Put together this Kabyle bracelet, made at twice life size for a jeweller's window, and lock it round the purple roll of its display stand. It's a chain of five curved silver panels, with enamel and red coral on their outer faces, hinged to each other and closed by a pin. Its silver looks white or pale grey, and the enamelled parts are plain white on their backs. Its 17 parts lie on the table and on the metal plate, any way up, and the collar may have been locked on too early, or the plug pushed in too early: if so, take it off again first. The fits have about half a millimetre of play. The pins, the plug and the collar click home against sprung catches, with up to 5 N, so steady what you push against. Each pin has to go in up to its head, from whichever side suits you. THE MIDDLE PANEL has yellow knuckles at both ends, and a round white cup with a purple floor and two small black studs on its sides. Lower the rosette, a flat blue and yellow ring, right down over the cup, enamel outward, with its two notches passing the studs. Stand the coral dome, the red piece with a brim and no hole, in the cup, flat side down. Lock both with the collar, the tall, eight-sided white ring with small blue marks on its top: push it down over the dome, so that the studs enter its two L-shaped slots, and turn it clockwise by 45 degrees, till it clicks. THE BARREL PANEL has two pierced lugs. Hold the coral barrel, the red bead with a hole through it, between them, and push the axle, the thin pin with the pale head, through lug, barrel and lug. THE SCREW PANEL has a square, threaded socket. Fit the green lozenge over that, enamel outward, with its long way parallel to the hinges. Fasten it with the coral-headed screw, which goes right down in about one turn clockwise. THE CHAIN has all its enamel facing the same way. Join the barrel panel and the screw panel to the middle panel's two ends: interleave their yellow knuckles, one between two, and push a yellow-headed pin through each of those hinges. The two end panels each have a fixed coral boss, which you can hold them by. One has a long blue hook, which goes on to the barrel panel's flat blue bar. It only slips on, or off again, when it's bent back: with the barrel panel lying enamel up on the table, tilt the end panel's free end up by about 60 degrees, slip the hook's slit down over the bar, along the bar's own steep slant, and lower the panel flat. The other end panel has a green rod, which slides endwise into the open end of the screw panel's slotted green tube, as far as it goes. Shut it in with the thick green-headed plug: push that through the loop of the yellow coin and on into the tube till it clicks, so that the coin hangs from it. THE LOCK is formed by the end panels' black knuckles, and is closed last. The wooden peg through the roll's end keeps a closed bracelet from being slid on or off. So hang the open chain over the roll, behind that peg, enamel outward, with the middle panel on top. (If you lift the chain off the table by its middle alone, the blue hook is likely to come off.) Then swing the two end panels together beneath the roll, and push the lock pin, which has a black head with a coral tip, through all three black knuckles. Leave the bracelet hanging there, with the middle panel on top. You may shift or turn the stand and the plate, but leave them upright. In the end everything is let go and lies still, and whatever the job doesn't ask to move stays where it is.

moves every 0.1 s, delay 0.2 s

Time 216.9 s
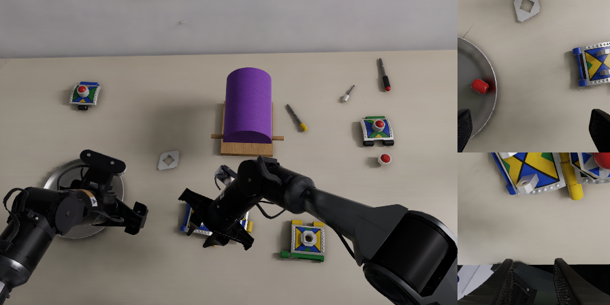C565 R478692293449583476579535450034 L440677307515593534592500461098

R493481529521492505500 L497505496
R492481543524493506500 L499505497
R493485538519495506500 L499505497
R495485541519497505500 L499505497
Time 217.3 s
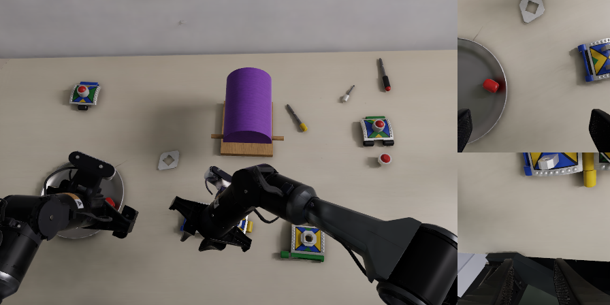C565 R476686295449584484583544466034 L439676306515592536591501459098

R497483545521497505500 L499504498
R497484540518497505500 L499502499
R498482543520497504500
R499479545521496504500
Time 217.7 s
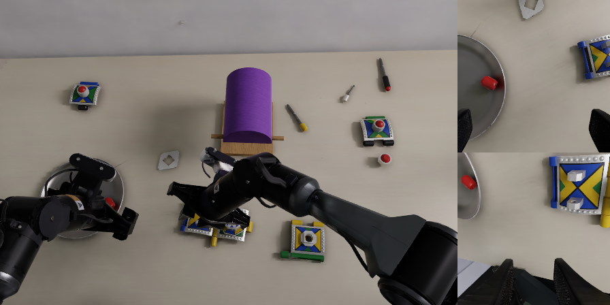C565 R476683306446584497583552479034 L439677305515593535591500459098

R498481540519497504500
R500479542520497503500
R501477545522497503500
R501478540519498502500
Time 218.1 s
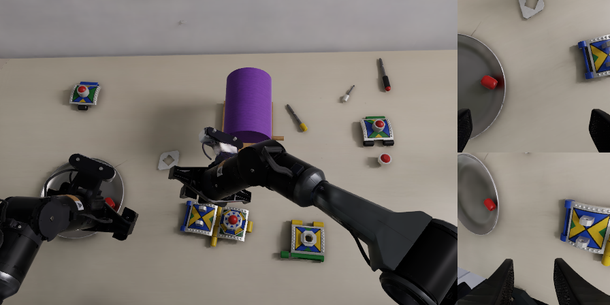C565 R476679315444583508582556492034 L438678305515593534591500459098

R502476542520498502500
R503474544522497502500
R503476539520498502500
R504474541521498501500
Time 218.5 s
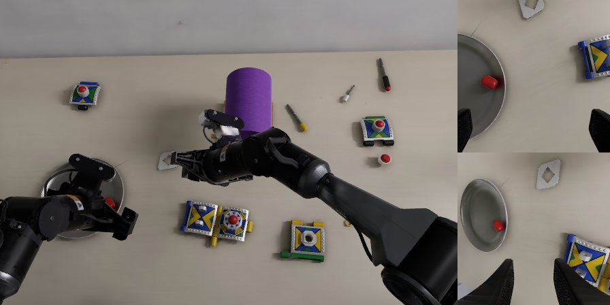C565 R477674326443580521582557506034 L438678305515593535591500459098

R505471542522498500500
R505472538520498500500
R507471539521498500500
R508469541522498500500
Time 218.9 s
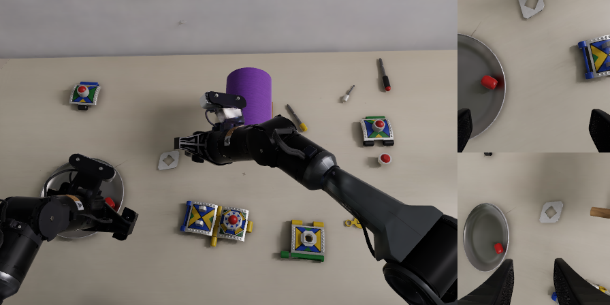C565 R479668336443575533582553520034 L438678305515593535591500459098

R507471536519498500500
R508467537521498499500
R510465538522498498500
R509469534520499498500
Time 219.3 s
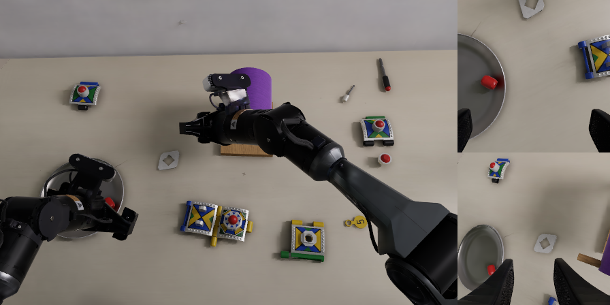C565 R482661345443570544582547532034 L438678305515593535591500459098

R511467535521499498500
R512464536522499497500
R511467532520499498500
R513468531519499497500
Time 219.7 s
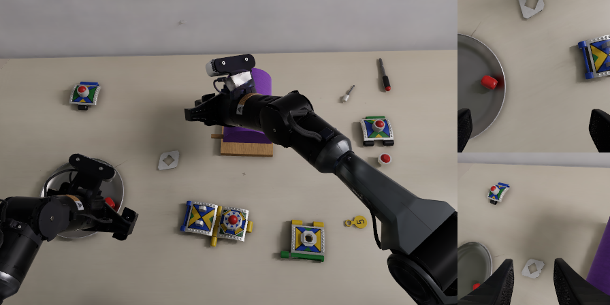C565 R485654353445563554583536542034 L438678305515593535591500459098

R514471529518499496500
R514472528518500495500
R510476523515500497500
R510480520512500496500
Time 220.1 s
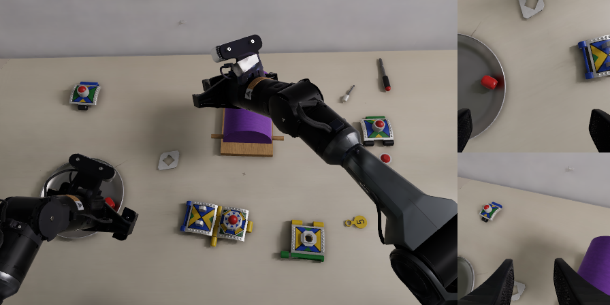C565 R490648361447557563584524549034 L438678305515593535591500459098

R510484518511500496500
R510486517510500496500
R509489516509500496500
R508488515508500497500
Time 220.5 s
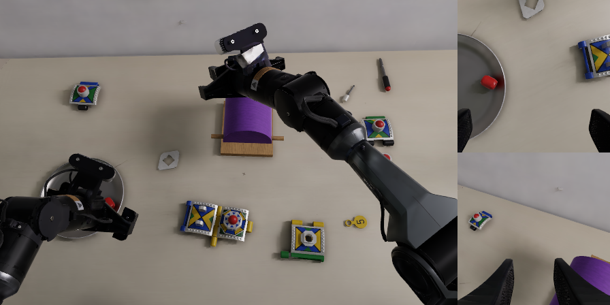C565 R493645364449554567584515551034 L438678305515593535591500459098

R507488515508500498500
R507489515508500498500
R507490515508500498500
R504490513507500499500
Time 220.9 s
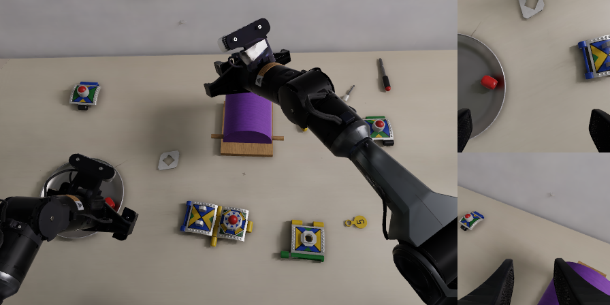C565 R495643366451553569584509553034 L438678305515593535591500459098

R502491511505500500500
R501492509504501501500
R501492509504501501500
R501494508504501501500
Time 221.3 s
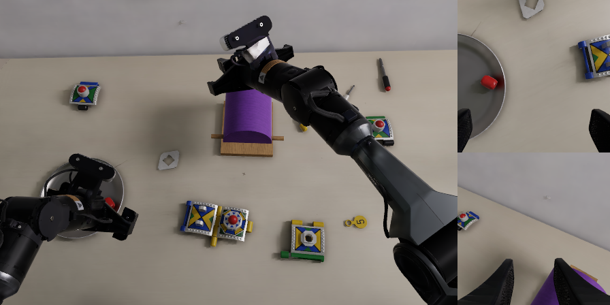C565 R496643368452553570584506554034 L438678305515593535591500459098

R501493508504501501500
R500494507503501501500
R500496505
R500498503
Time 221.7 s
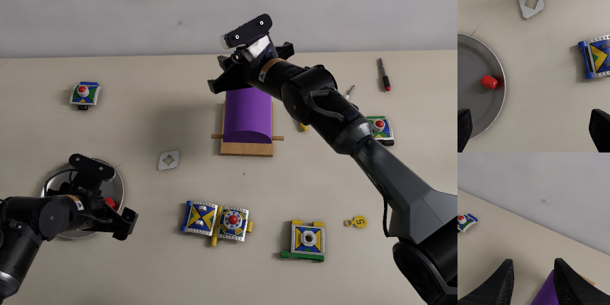C565 R496642369452551571584505554034 L438678305515593535591500459098

hold
hold
R511501508504499494500
R522502517508498487500
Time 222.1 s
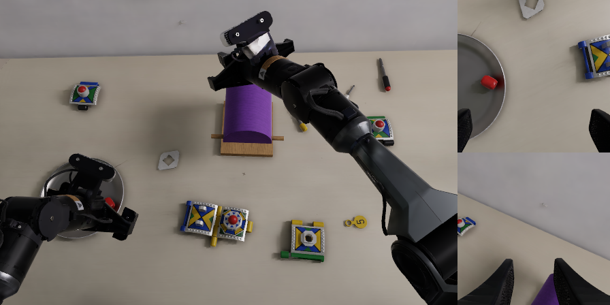C565 R496641370452550572585505553034 L438678305515593535591500459098

R532504523510498480500
R536506524511497476500
R538509521509497475500
R539511519507497474500
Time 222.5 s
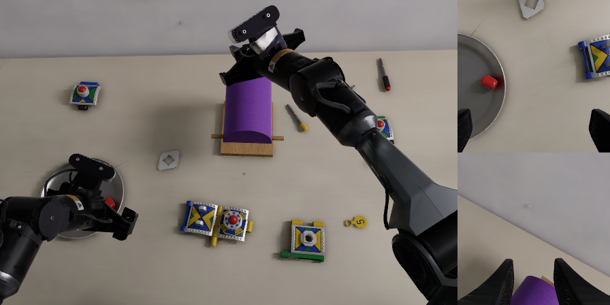C565 R505641376459550576583486554034 L438678305515593535591500459098

R540512518506497474500
R541511518506497473500
R542511517505497473500
R542510516504497473500
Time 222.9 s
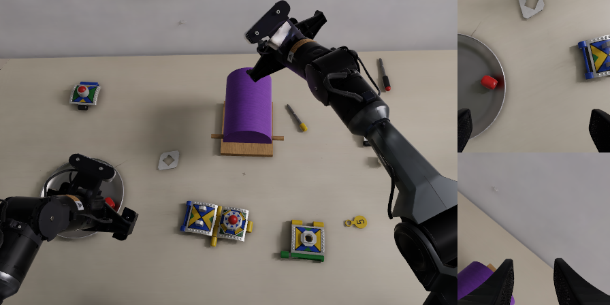C565 R518644383470552580574460554034 L438678305515593535591500459098

R529508509502498481500
R528510507500497481500
R529512507499497480500
R532518508498495476500
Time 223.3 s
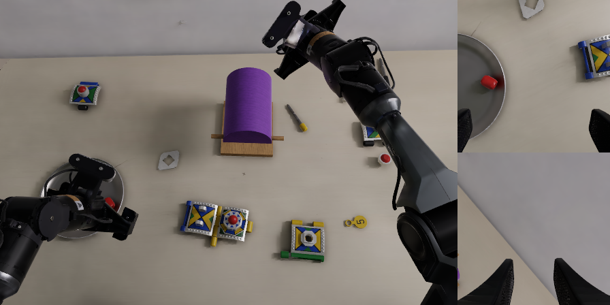C565 R529646388481554582561442553034 L438678305515593535591500459098

R532523507497495474500
R527528505496494474500
R522531503495493474500
R518534501493492475500
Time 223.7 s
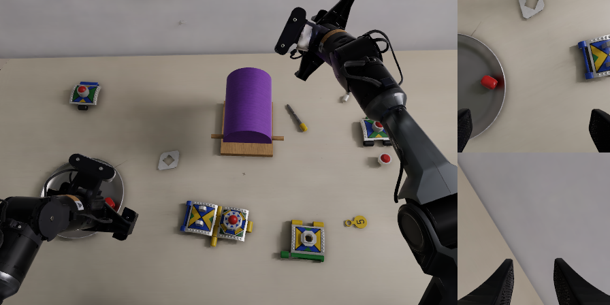C565 R538652391491559580541429557034 L438678305515593535591500459098

R516537499492492475500
R515540497491492475500
R514540496490492476500
R514541494489491476500
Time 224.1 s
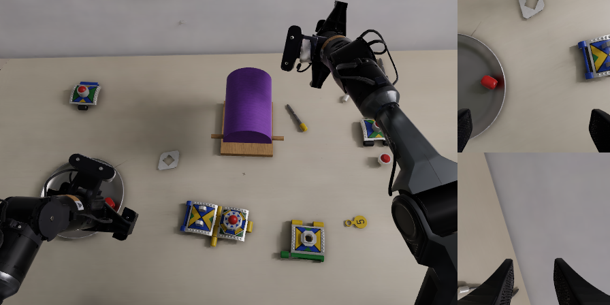C565 R543661392499564577516424563034 L438678305515593535591500459098

R513541493488491476500
R513540492488490476500
R513539491488490476500
R513538490488490477500
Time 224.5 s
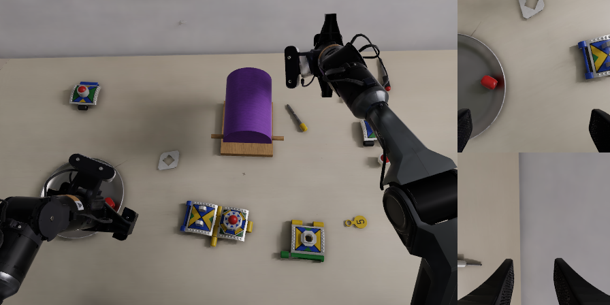C565 R548672392509570571491430571034 L438678305515593535591500459098

R514537489488489477500
R514537489487489477500
R514536489487489477500
R514535488487489477500
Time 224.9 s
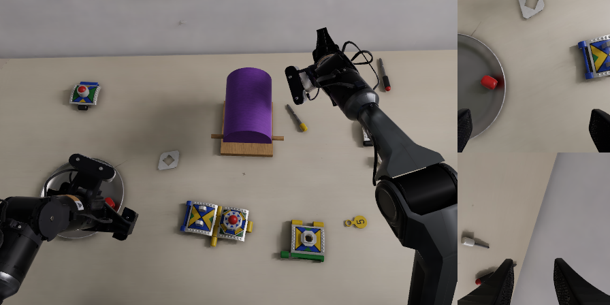C565 R552682391517574565468442575034 L438678305515593535591500459098

R514533487487489477500
R514533487486488477500
R513531487486488477500
R509523488489492484500
